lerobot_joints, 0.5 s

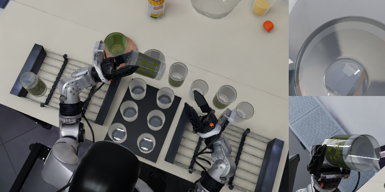R joints -20 -22 -21 -9 75 48 43, 307 -104 231, 49 75 44, 77 -14 -62, 74. L joints -36 19 26 -6 -58 59 -41, 350 85 248, 51 -79 34, -79 -28 54, 61. Camera 41 -69 1020, 27 11 -95, 38 -93 0
{"right_j1.pos": -19.6, "right_j2.pos": -22.3, "right_j3.pos": -20.8, "right_j4.pos": -9.5, "right_j5.pos": 75.0, "right_j6.pos": 48.5, "right_j7.pos": 42.5, "right_grip.pos": 90, "left_j1.pos": -35.9, "left_j2.pos": 18.8, "left_j3.pos": 26.5, "left_j4.pos": -5.7, "left_j5.pos": -57.9, "left_j6.pos": 59.4, "left_j7.pos": -41.0, "left_grip.pos": 74}

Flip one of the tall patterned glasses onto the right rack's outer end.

{"right_j1.pos": -20.5, "right_j2.pos": -17.9, "right_j3.pos": -21.0, "right_j4.pos": -11.3, "right_j5.pos": 79.9, "right_j6.pos": 49.1, "right_j7.pos": 37.6, "right_grip.pos": 89, "left_j1.pos": -34.9, "left_j2.pos": 8.7, "left_j3.pos": 21.2, "left_j4.pos": -7.4, "left_j5.pos": -57.2, "left_j6.pos": 51.2, "left_j7.pos": -45.2, "left_grip.pos": 25}
